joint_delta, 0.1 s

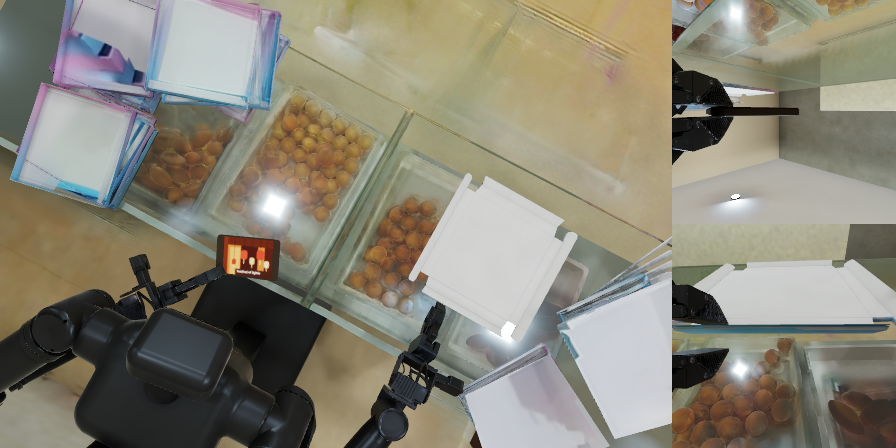R joints 45 -24 -36 -119 -130 13 -27, 338 -490 26, 81 -4 -59, -58 2 -81, 25. L joints 74 30 -7 -137 85 4 -35, 163 80 119, 79 -61 1, -1 0 100, 10. Camera 363 -149 1325, 4 2 -100, 47 -88 0

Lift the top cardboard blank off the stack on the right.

R497499505502504500502499 L507503507493505500504490
